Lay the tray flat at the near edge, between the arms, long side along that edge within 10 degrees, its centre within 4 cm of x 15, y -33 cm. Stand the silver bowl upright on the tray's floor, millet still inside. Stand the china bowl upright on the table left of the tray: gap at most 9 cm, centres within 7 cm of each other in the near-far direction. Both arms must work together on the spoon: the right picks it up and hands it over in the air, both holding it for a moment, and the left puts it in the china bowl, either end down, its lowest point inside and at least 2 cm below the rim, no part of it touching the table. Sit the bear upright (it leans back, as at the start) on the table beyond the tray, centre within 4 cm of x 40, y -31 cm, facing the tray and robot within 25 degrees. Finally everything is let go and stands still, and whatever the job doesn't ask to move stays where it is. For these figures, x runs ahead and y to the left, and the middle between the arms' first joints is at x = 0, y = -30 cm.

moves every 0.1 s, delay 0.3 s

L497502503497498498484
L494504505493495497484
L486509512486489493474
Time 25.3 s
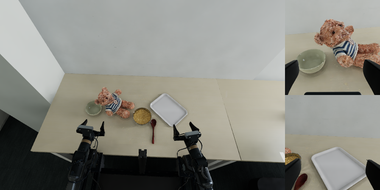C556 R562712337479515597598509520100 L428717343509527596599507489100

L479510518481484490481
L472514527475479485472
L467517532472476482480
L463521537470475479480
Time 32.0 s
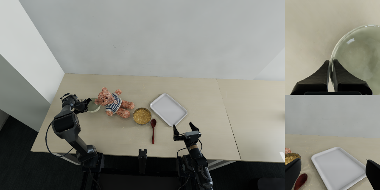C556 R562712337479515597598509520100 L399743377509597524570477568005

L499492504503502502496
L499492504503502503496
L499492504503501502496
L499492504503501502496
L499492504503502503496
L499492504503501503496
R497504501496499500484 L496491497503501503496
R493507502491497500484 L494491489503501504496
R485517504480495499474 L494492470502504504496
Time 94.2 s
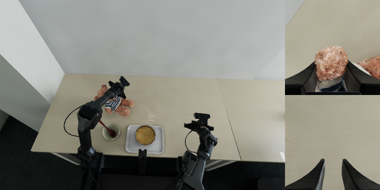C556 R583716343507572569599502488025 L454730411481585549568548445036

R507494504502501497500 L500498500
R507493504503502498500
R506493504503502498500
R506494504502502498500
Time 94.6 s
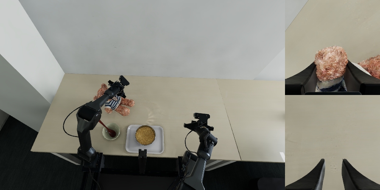C556 R583716343507573568599502488025 L454728411481584550569548445036

R506494504502502498500
R506494504502502498500
R506494504502502498500
R506494504502502498500
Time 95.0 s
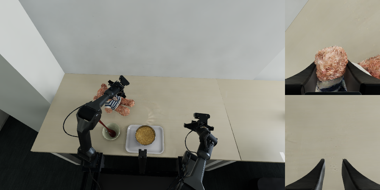C556 R583716343507572569599502489025 L454728411481584550569548445036

R507494504502501497500
R507494504502501497500
R506494504502501497500
R506494504502501498500
R506494504502502498500
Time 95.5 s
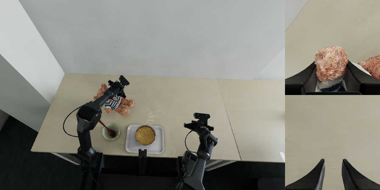C556 R583716343507572569599502488025 L454728411481584550569548445036

R506494504502502498500
R506494503502502498500
R506494503502502498500
R506494504502502498500 L506498499499503500490
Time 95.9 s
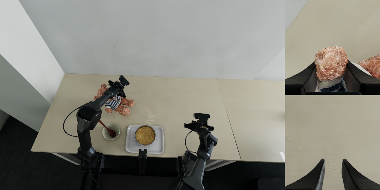C556 R583716343507572569599501489025 L454728411481584550569548445036

R506494504502501498500 L511496498499506500490
R506494503502502498500 L525493497498513500490
R506494503502501498500 L537491495497519500490
R505494504502501498500 L554489493498526500490
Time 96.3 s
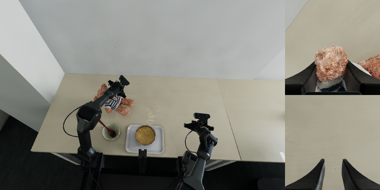C556 R583716343507572569599502488025 L454727411482585550569547445036

R505494503502501498500 L563491491498531500490
R505494503 L568494490498533500490
R505495503 L570497490499534500490
R504495503 L571502490499534500490
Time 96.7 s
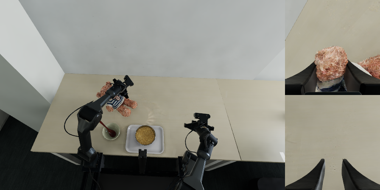C556 R584716343507572569599501488025 L467724409494586550553545428036

R504495503 L572506490500534500490
R505495503 L573509490501533500490
R505495503 L574511489501533499490
R505495503 L572515489502533499490
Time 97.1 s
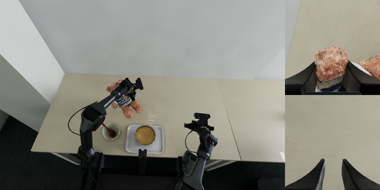C556 R584716343507572569599501489025 L488723405512587547523544413036

R504495503 L569518489503533499490
R504495503 L559523491503529498490
R505495503 L550525492503524498490
R505495503 L534525495502516498490
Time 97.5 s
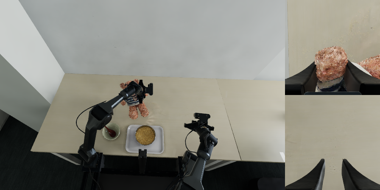C556 R584716343507572569599501489025 L507726402526587541495544410036

R505495503 L523524497502510498490
R504495503 L514519499502505498490
R505495503 L509517499502502498490
R505495503 L507514498
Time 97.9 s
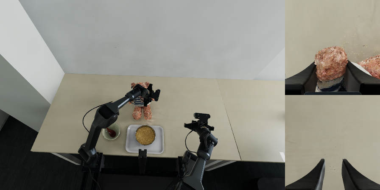C556 R584716343507572569599501489025 L521736399537587534472545415036

R505495503 L506512497
R504495503 L506510497
R504495503 L505510496
R505495503 L504511495
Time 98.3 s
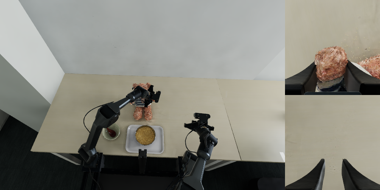C556 R584716343507572569599501489025 L522738400539585535472547416036

R505495503502502498500 L504511495
R505495503 L504511495
R505495503 L504511495
R506494503502502498500 L504511495
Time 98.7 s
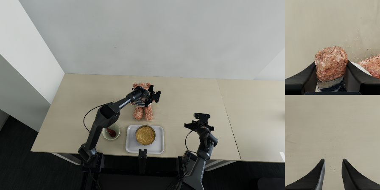C556 R584716343507572569599501489025 L522738400539585536472548417036

R506494503502502498500 L504510495
R506494503502501497500 L503510495
R506495503502501497500 L503510495
R506495503502501498500 L503510495
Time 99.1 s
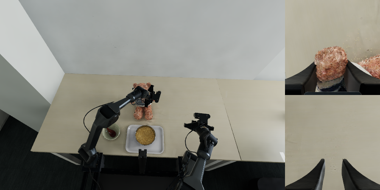C556 R584716343507572569599502488025 L522738400539585536472548417036

R506494503502502498500 L503510495
R505495503502501498500 L503510495
R505495503 L503510495
R505495503 L502510495
R504495503 L502509495
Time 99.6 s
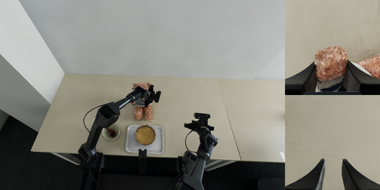C556 R584715343507572569599501489025 L522738400540585536472549417036

R504495503 L501508496
R505495503 L501508496
R505495503 L501508496
R505495503 L501508496
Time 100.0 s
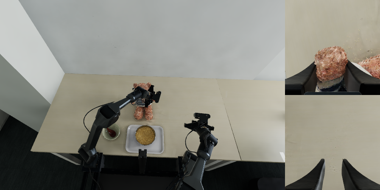C556 R584715343507572569599501489025 L523738400540584536472549418036

R505495503 L501508495
R505495503 L501508496
R505495503 L500507496
R505495503 L500507496
R505495503 L500507496
R505495503 L500507496498500501537
R505495503 L500507496498500501536
R505495503 L500507496498500501530
R505495503 L498501500499500501510
R505495503 L498494503
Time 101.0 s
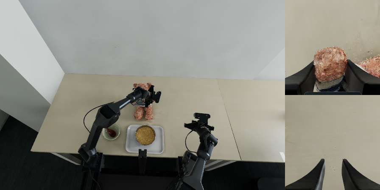C556 R584715343507572569599501489025 L523739399540584536471549417051

R504495503 L498494503
R504495503 L498493503
R505495503 L498493504
R505495503 L498493504
R505495503 L497491502
R504495503 L495488502
R505495503 L491481498
R505495503 L487473495
R505495503 L478462489500497498500
R505495503 L470454485499494496500
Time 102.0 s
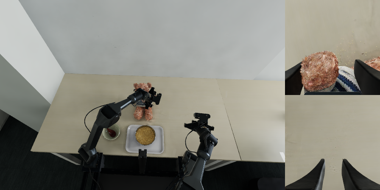C556 R584715343507572569599501489025 L523742398539586533470546416071

R505495503 L456452478497487492500
R505495503 L444454475496482489500
R505495503 L434460472495475485500
R505495503 L429465472495471483500
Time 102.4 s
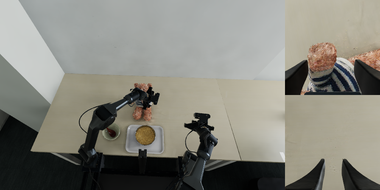C556 R584715343507572569599501489025 L518733392539586533473545415071

R505495503 L426471472495468482500
R504495503 L424475473495466482500
R504495503 L422479474496464482500
R505495503 L421482474496463482500
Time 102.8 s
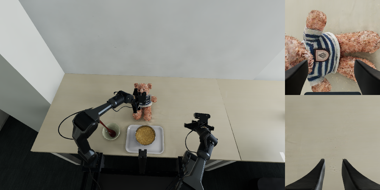C556 R584715343507572569599501489025 L496724381541584536502538408071

R505495503 L420485475497461482500
R505495503 L421486475498460483500
R505495503 L420488474499458484500
R505495503 L420489473500458485500
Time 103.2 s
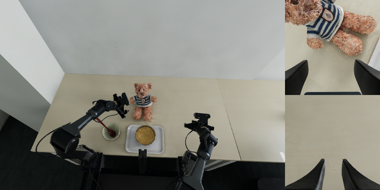C556 R584715343507572569599501489025 L471719371540580545544526414071

R505495503 L420491469500456486500
R504495503 L422493467501455487500
R505495503 L429493467502457489500
R505495503 L436494469502460491500
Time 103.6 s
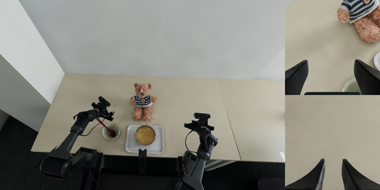C556 R584715343507572569599501489025 L444717363528575560582513445071

R505495503 L453494476502470494500
R504495503 L467495482502478496500
R504495503 L483495490501489499500
R505495503 L493496495501495500500
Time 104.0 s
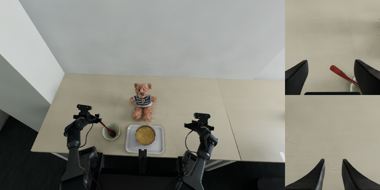C556 R584715343507572569599501489025 L420716354505573568600502491071

R505495503 L497496498
R505495503 L498496498
R505495503 L498496498
R505495503 L498496498
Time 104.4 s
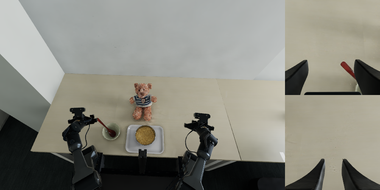C556 R584715343507572569599501489025 L415715351498572569600499505071

R505495503 L498496498
R505495503 L499495499
R505495503 L499495499
R505495503 L498495499
R505495503 L498495499
R505495503 L498495499
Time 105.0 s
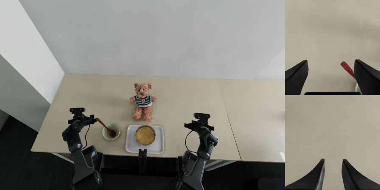C556 R584715343507572569599501489025 L414715351498572569600498505071

R504495503 L499495499
R504495503 L498495499
R504496503 L498495499
R505496503 L498496498
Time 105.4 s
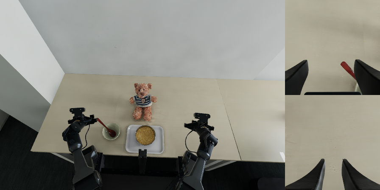C556 R584715343507572569599501489025 L414715351498572569600498505071

R505495503 L499495499
R505495503 L499496499
R505496503 L499495499
R505495503 L498495499
